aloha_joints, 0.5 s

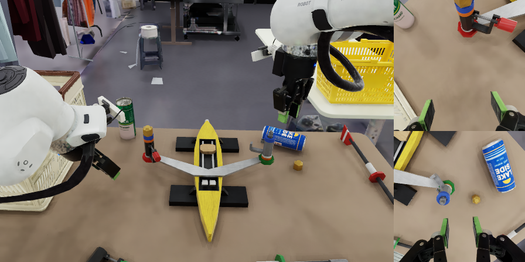R joints 11 8 5 -103 -1 112 -23, 580 -239 187, 0 0 -100, 66 -75 0, 42. L joints -19 -15 -2 -158 1 172 14, 467 229 94, 45 -16 -88, -54 -83 -12, 88. Camera -93 -8 585, 83 1 -56, 2 -100 2
[-0.337, -0.270, -0.030, -2.759, 0.011, 3.004, 0.245, 1.00, 0.191, 0.140, 0.094, -1.804, -0.017, 1.955, -0.408, 0.48]

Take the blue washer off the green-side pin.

[-0.337, -0.270, -0.030, -2.759, 0.011, 3.004, 0.245, 1.00, 0.218, 0.164, 0.111, -1.812, -0.024, 1.983, -0.348, 0.47]
